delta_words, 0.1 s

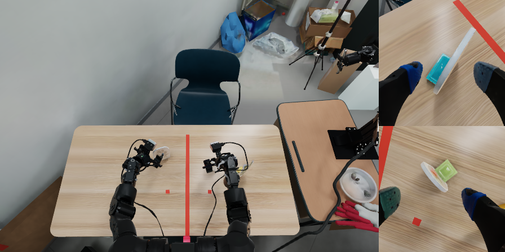R 126 1142 411, -21 92 32, 94 9 34, 69. L -161 1133 466, 46 64 62, 82 -3 -57, 60. Camera 1253, 0 88 48, 100 0 0

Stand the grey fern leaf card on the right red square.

R right 0 close 1 L right 2 down 4 tipnear 1 close 40
